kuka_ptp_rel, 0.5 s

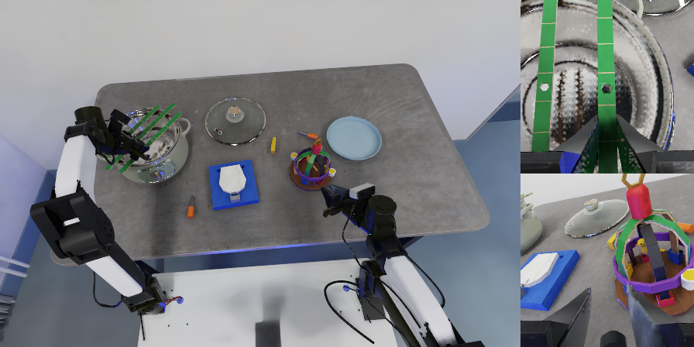R joints 4 32 7 8 -25 13, 253 -207 133, 82 48 -31, 38 -86 -34, 27. L joints 14 101 87 -49 26 46, 428 333 157, 47 -33 -82, -60 -80 -2, 13. Camera -118 -3 891, 50 -2 -87, -7 -100 -2

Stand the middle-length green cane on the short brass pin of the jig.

R: PTP_REL {A1 3.94, A2 16.28, A3 9.98, A4 -1.03, A5 -5.00, A6 -9.49}
R: GRIP(25.5)
L: PTP_REL {A1 -1.63, A2 -19.95, A3 -24.18, A4 10.90, A5 -0.05, A6 7.22}
L: GRIP(0.0)
